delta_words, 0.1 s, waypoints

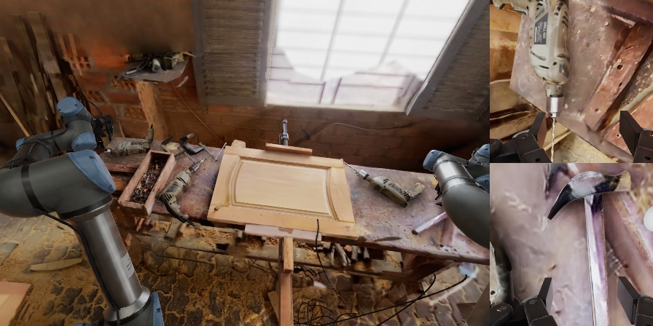R 893 899 671, 3 100 1, 38 0 -92, 62. L -618 812 911, -6 91 41, 24 41 -88, 69. Camera 995, 2 71 70, 100 -3 0

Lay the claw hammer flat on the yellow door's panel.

R right 20 down 10 near 16 tipnear 1 ccw 5 tipleft 1 close 1 L near 1 tipaway 0 open 1
